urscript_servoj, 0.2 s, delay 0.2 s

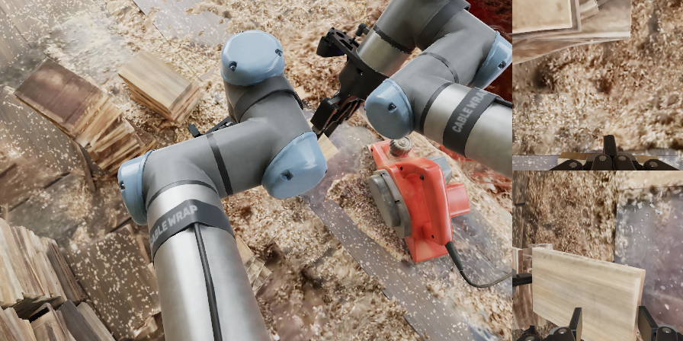R joints -55 -120 -86 -65 126 -1, 526 132 129, -35 48 -80, 46 -66 -59, 53. L joints -74 -91 -114 -70 90 -105, 454 257 125, -10 -2 -99, 87 49 -9, 0. Camera 194 281 811, 37 -3 -93, -9 -100 0
servoj([-0.9531, -2.0907, -1.4983, -1.1396, 2.2056, -0.0175]) # right
rq_move(101) # right
servoj([-1.2994, -1.5954, -1.9976, -1.2218, 1.5775, -1.8252]) # left
rq_move(255) # left

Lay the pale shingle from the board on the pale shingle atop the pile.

servoj([-0.9087, -2.0524, -1.5104, -1.1409, 2.2150, 0.0249]) # right
rq_move(104) # right
servoj([-1.2544, -1.5254, -2.0122, -1.2767, 1.5809, -1.7887]) # left
